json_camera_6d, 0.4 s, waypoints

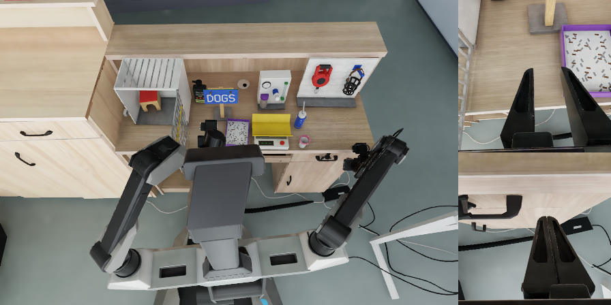R 539 31 1144, 1 -31 95, 100 -1 -1, 0. L -61 -75 997, 3 -57 82, 100 4 0, 23. Camera 997, -2 -46 -89
{"right": {"position": [0.539, 0.031, 1.144], "rotation": [-0.013, -0.951, -0.310, 1.000, -0.009, -0.012], "gripper": 0.000}, "left": {"position": [-0.061, -0.075, 0.997], "rotation": [0.034, -0.822, -0.569, 0.999, 0.042, -0.001], "gripper": 0.023}}

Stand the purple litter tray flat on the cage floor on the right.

{"right": {"position": [0.539, 0.031, 1.144], "rotation": [-0.013, -0.950, -0.311, 1.000, -0.010, -0.013], "gripper": 0.000}, "left": {"position": [-0.025, -0.034, 1.067], "rotation": [0.034, -0.837, -0.546, 0.997, 0.065, -0.038], "gripper": 0.022}}
